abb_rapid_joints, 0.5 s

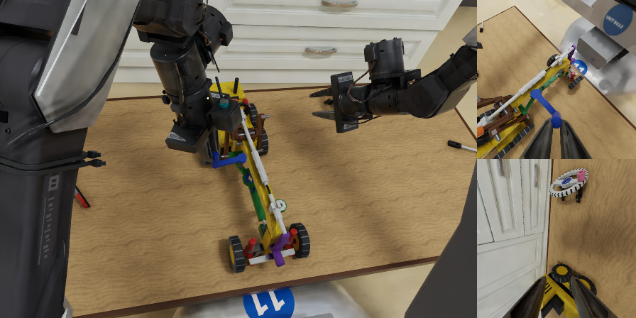R joints 19 117 -56 -35 6 91, 455 -150 428, 61 40 -69, -71 -11 -69, 32. L joints -33 114 -96 53 -7 96, 311 98 496, -15 -27 -95, -79 61 -5, 11. Camera -39 181 992, 54 -20 -81, -19 -97 12
T_ROB_R: MoveAbsJ [19.2,116.5,-55.6,-35.2,5.7,91.4], vmax, fine, tool0;
T_ROB_R: g_MoveTo 32.0;
T_ROB_L: MoveAbsJ [-32.7,113.9,-95.7,52.9,-7.0,96.0], vmax, fine, tool0;
T_ROB_L: g_MoveTo 11.3;

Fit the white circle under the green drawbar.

T_ROB_R: MoveAbsJ [10.1,122.5,-52.5,-47.4,14.6,74.8], vmax, fine, tool0;
T_ROB_R: g_MoveTo 32.4;
T_ROB_L: MoveAbsJ [-36.1,125.0,-99.7,46.0,2.3,99.6], vmax, fine, tool0;
T_ROB_L: g_MoveTo 0.0;
